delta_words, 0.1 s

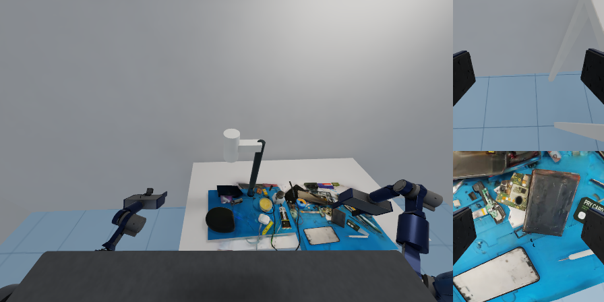R 615 735 349, -2 98 19, 92 9 -38, 86. L -392 748 445, -2 69 72, 100 2 1, 86. Base. Camera 844, 0 68 73, 100 0 0

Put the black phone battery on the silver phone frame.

R right 13 down 24 away 3 tipnear 4 cw 3 tipleft 2 L right 0 tipaway 0 B500500500
